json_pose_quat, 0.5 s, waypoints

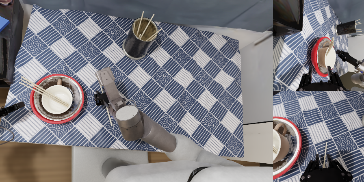R 341 107 55, 55 25 -80, 40 -91 -1, 21. L 282 388 95, 48 -70 -53, 5 -58 81, 43. Camera 152 181 840, 23 -26 -94, -6 -97 25
{"right": {"position": [0.341, 0.107, 0.055], "rotation": [0.069, -0.928, -0.195, -0.309], "gripper": 0.021}, "left": {"position": [0.282, 0.388, 0.095], "rotation": [0.436, 0.865, 0.135, 0.208], "gripper": 0.043}}

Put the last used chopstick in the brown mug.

{"right": {"position": [0.343, 0.097, 0.033], "rotation": [0.056, -0.934, -0.183, -0.303]}}
